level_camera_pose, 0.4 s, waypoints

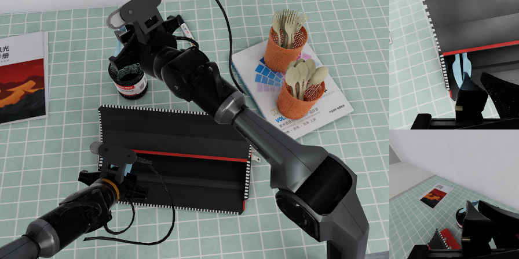R -138 509 414, -65 43 63, 71 6 70, 17. L -171 734 193, 5 87 49, 96 9 -25, 31. Camera 785, -1 92 38, 100 1 0
R465627354435543563571506570017 L457683298505587549596509475031

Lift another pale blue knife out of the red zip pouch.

R463628358437549560572509569000 L456685298503587548597509478032
